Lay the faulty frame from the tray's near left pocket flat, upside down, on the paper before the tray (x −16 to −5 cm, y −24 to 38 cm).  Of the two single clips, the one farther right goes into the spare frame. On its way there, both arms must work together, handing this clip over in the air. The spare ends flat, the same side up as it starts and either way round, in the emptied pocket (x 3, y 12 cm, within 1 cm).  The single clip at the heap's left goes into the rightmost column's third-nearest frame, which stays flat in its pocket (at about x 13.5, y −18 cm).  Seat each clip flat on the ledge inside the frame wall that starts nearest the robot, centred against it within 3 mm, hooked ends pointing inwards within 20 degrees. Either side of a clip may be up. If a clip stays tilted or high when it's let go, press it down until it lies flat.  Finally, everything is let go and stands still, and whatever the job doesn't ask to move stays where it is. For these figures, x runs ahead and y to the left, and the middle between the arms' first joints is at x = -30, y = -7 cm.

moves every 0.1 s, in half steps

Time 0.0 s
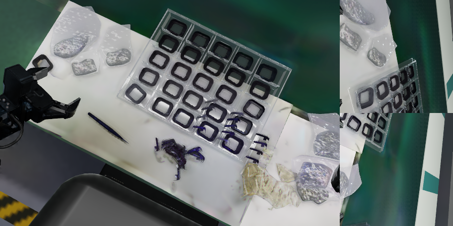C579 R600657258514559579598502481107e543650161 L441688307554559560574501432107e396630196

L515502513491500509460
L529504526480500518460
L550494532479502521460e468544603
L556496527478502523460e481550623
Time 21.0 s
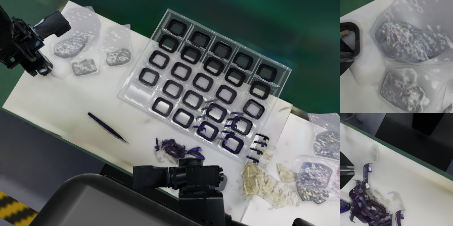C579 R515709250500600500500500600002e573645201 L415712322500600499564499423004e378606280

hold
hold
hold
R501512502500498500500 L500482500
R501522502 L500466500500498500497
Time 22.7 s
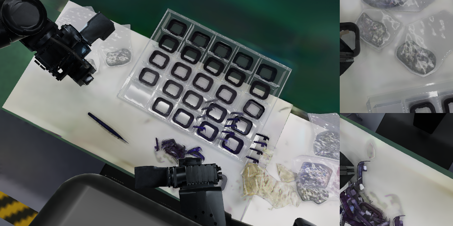C579 R515714250500600500498500600001e572645201 L447702313499600499575500434003e388618284

R501502497500500500505 L561496485500494500497
R501502497500500500505 L575498477499496498497
R501502497500500500505 L547498487
R501502497500500500505 L549500487499496498497
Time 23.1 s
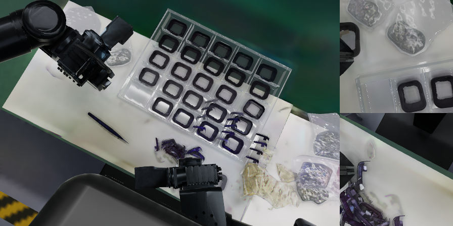C579 R515714250499600500497500600001e573644201 L459701309499600499578500437003e394623285

R501502497499500498505 L561500485500494500497
R501502497499500498505 L573500478499494498497
R501502497500500500505 L548500485
L543502487500496500497e523504512
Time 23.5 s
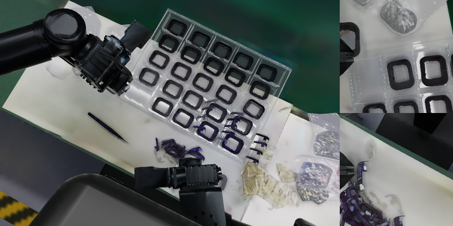C579 R515714250500600501497499600001e573644201 L470702306500600499580500441003e401628286

Re502496510 L549502487500494500497e527504516
Re503496512 L551502486500496500497
L541502488
R501502497497500499505 L533502490500496500497
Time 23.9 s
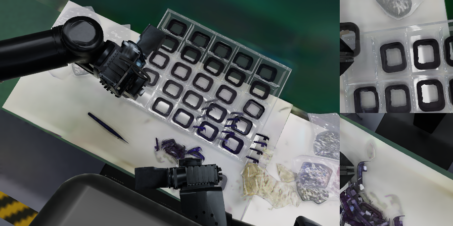C579 R515714250499600501497499600001e573644202 L479702304499600499582500443003e406629287

L517500494e508490514
L514504496499498498497e505486515
L512504501500498500497
L513506499501496502497
